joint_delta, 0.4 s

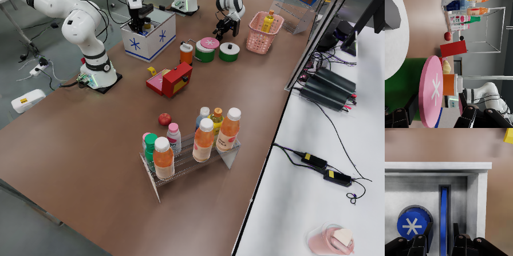R joints 22 -57 70 -161 59 115 42, 27 -192 155, 0 0 -100, 1 -100 0, 31. L joints 28 56 -55 -125 -73 139 68, 418 90 112, -14 -98 -17, -3 -17 99, 62. Camera 867 -1152 877, -24 54 -81, 88 47 5

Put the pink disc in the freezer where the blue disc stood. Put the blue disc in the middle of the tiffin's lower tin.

R501500498500500495501501 L500500500500500500500499
